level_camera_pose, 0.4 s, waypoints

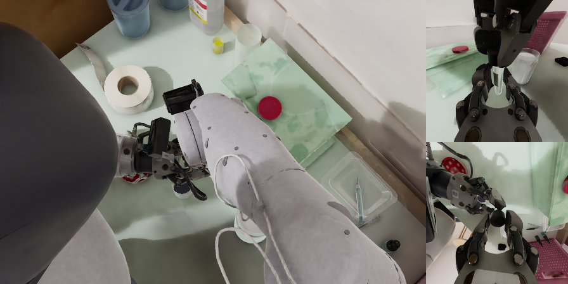R -6 952 273, -3 99 12, 94 -1 34, 33. L -1 994 272, 99 -6 -9, -9 0 -100, 20. Camera 1105, 0 95 30, 100 0 0
R499738318497599512594499534033 L500749318599494491491500400020

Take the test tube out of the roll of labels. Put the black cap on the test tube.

R498738318498599513599500516032 L499750318599495490490500400000
